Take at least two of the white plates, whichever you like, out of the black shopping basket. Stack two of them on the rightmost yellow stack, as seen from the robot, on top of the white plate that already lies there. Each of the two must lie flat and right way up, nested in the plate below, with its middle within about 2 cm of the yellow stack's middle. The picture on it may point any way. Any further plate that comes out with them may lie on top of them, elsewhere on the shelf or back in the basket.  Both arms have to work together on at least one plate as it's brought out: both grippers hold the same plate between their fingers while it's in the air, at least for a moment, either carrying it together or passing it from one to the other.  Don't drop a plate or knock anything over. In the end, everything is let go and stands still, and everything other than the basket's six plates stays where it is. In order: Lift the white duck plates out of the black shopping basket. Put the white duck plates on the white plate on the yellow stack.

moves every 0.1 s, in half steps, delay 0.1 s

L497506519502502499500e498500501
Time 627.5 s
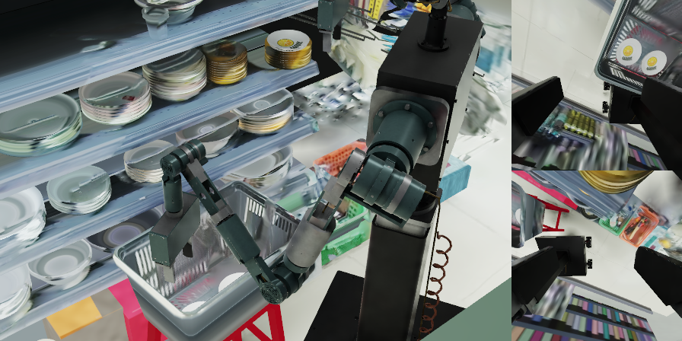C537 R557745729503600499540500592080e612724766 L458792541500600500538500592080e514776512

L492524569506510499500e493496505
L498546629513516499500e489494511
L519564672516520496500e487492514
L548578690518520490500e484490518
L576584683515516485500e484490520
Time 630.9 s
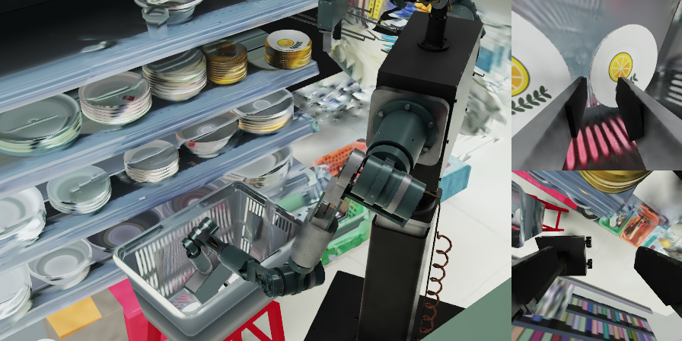C537 R557745729503600499540500592080e612724766 L480874597527591530561460568028e514776516

L498520501
L499524503
L499528503
L500520500
L502516504
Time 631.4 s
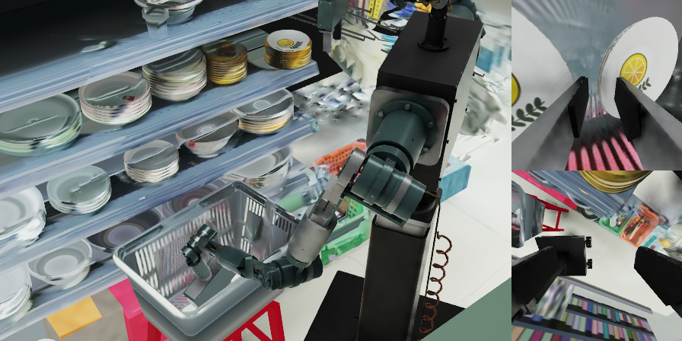C537 R557745729503600499540500592080e612724766 L480881597527591530561460568026e513775520

L505520507
L505514507
L504508505
L501506502500500500486
L500506500500500500486
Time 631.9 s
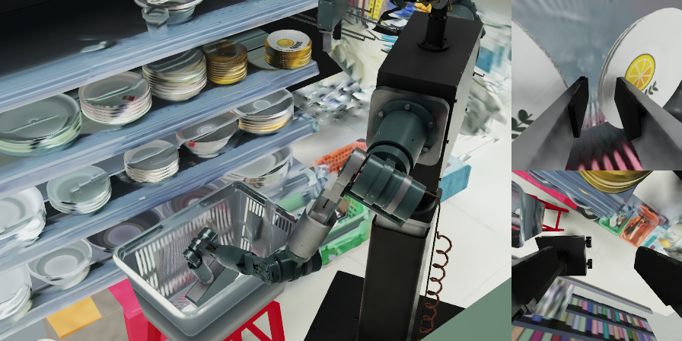C537 R557745729503600499540500592080e612724766 L481884598527591530561459568022e512774524

L497506499500500500483
L499506498500500500486
L500504500500498500489
L502502499498498501490
L499494498497498499490
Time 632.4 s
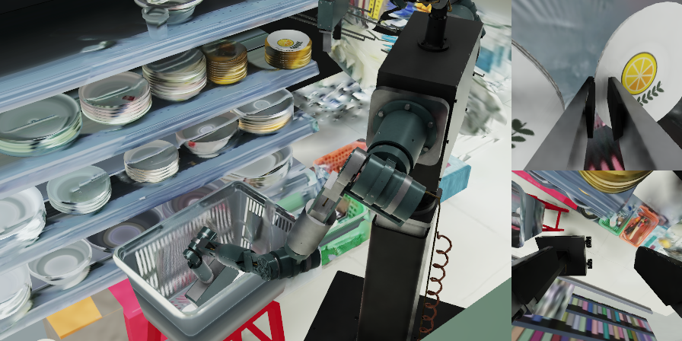C537 R557745729503600499540500592080e612724766 L481884600527591531562459567011e512773525

L499486498e495502483
L497478497
L495474493
L498474494
L498474494
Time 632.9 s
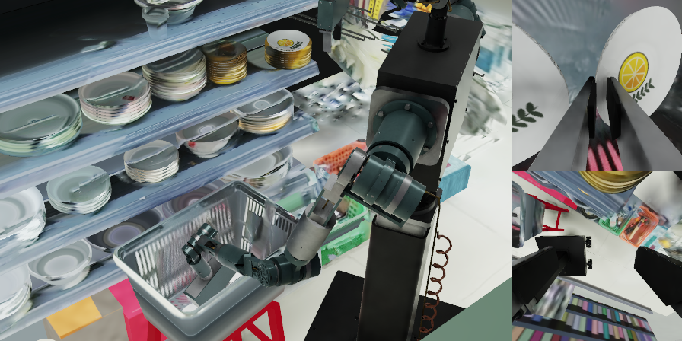C537 R557745729503600499540500592080e612724766 L480880599527591530560459569009e512774521

L496474495
L497478497
L497476497
L497474497
L496472495
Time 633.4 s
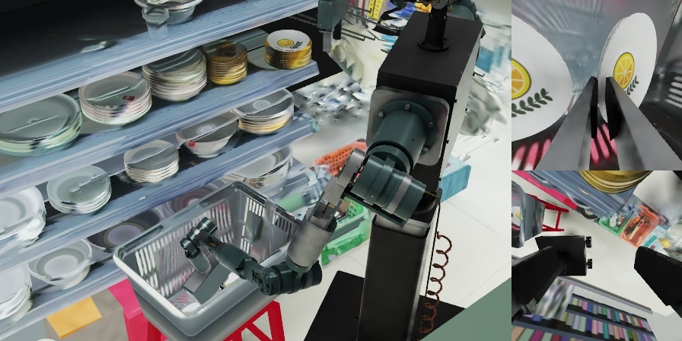C537 R557745729503600499540500592080e612724766 L480874598527591530560459569007e512775516

L496472495
L496474495
L497476497
L497488499
hold
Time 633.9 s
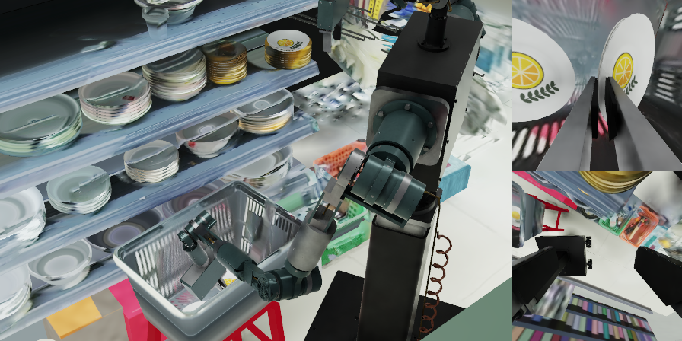C537 R557745729503600499540500592080e612724766 L479867597527591530560459569006e512776512

hold
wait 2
L495482504504498498495e497498493
L481438512508494494495e483490481
L467380519515490489495e467480468
L462330518520488485495e455470456
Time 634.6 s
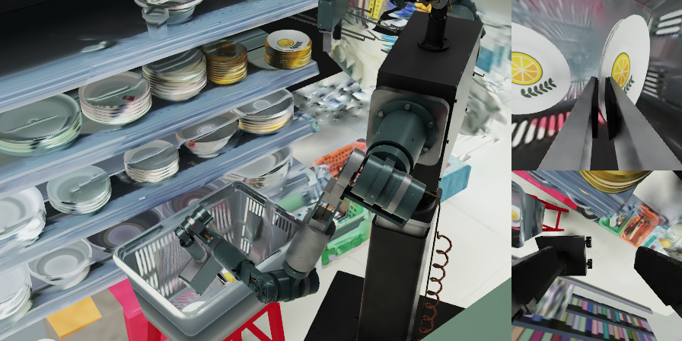C537 R557745729503600499540500592080e612724766 L478857598530589535557454568006e509774509

L471300513523492484495e450462449
L486292502522500486495e452458449
L502310488518506490495e458458453
L512350482512508493495e468466461
L511408485507506497495e481478476
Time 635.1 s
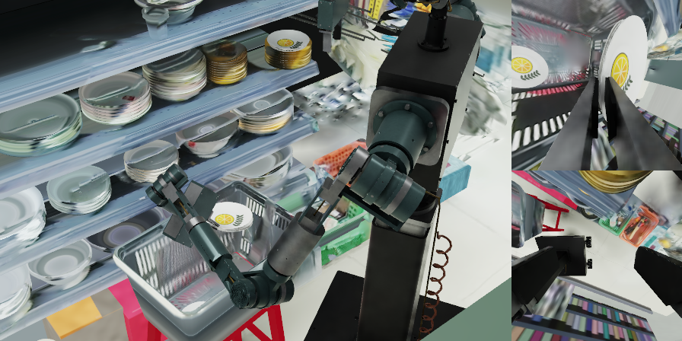C537 R557745729503600499540500592080e612724766 L475808599542576550547435559005e499765498

L503464492e493492488
L499494498
hold
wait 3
L495474519502498499495e493494514
L489402566508494499495e474478550
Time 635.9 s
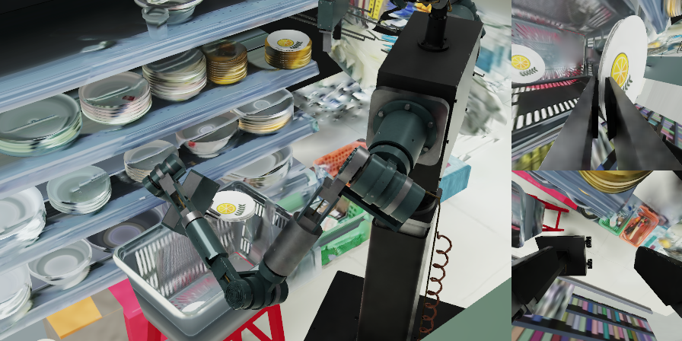C537 R557745729503600499540500592080e612724766 L476800597543575551548434558005e495761497

L488316614514490498495e451452590
L503260636516492497495e441426616
L525248626517494499495e447412620
L539282596513498501495e461416602
L532358556507500501495e478440566
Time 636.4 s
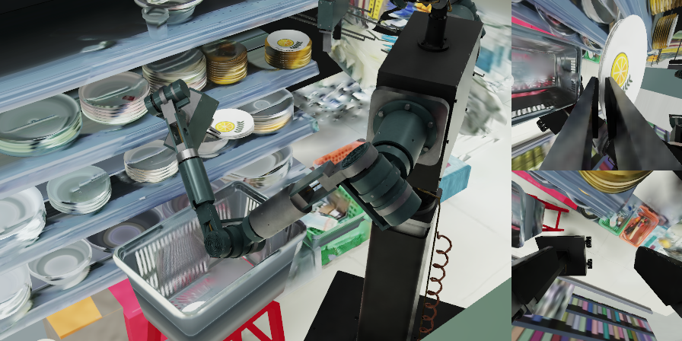C537 R557745729503600499540500592080e612724766 L477749625541567562541426554005e485748518

L514442522e492474527
L503488503
L500500500
hold
hold
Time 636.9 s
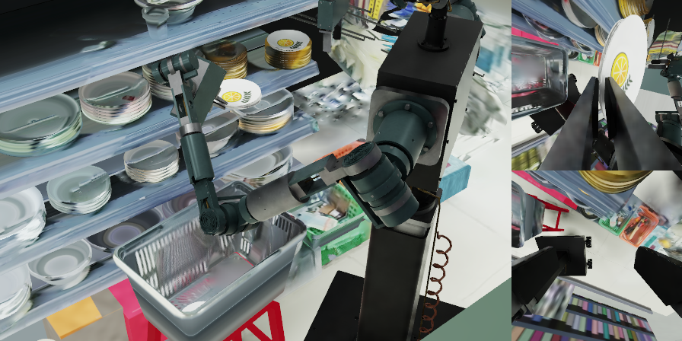C537 R557745729503600499540500592080e611724765 L481737630540566563542425552005e483741526

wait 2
R491500493501496502500e492500497
R466498471501486506500e470498491
R437494440501472513500e439494480
R411488409506458519500e412486468
R394480380510446524500e391470453
R388470354517436530500e376452440
